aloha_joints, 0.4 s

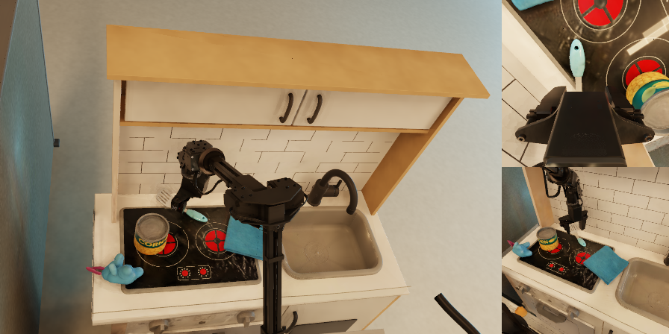R joints 14 31 1 3 58 136, 370 98 51, -1 1 -100, -83 55 1, 44. Camera -209 241 879, 61 -27 -75, -15 -96 23
[0.245, 0.541, 0.024, 0.058, 1.010, 2.368, 0.85]

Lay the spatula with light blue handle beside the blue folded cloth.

[0.247, 0.612, 0.032, 0.065, 0.924, 2.353, 0.83]
